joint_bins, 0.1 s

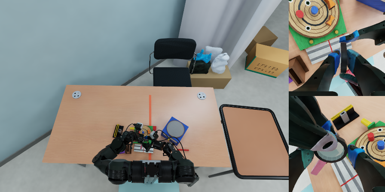R joints -1 20 -34 91 38 28 -19, 235 45 151, 37 87 -34, 76 -49 -43, 48. L joints -22 -39 43 111 -60 26 70, 244 53 162, 19 -41 -89, -35 -88 33, 7. Camera -84 30 1320, 51 1 -86, 1 -100 0

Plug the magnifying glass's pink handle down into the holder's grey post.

128 128 128 128 128 128 128 26 128 128 128 128 128 128 128 0
